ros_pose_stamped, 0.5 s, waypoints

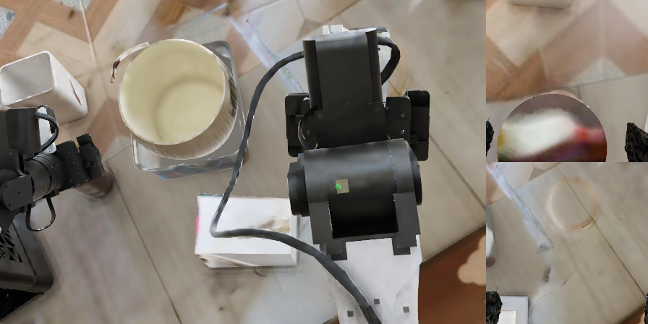R 375 -195 296, 56 -2 -83, -1 -100 2, 93. L 371 264 106, 42 16 -89, 36 -93 0, 93. Camera 146 -198 861, 28 21 -93, 6 -98 -20
right_pose: {position: {x: 0.3746, y: -0.1950, z: 0.2957}, orientation: {x: 0.957, y: -0.005, z: 0.291, w: 0.010}}
right_gripper: {position: 0.0930}
left_pose: {position: {x: 0.3711, y: 0.2637, z: 0.1056}, orientation: {x: -0.956, y: -0.181, z: -0.226, w: 0.041}}
left_gripper: {position: 0.0935}

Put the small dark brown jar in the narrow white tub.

right_pose: {position: {x: 0.3743, y: -0.1932, z: 0.2969}, orientation: {x: 0.956, y: 0.000, z: 0.293, w: 0.004}}
right_gripper: {position: 0.0940}
left_pose: {position: {x: 0.3692, y: 0.2637, z: 0.1056}, orientation: {x: -0.957, y: -0.183, z: -0.222, w: 0.041}}
left_gripper: {position: 0.0940}
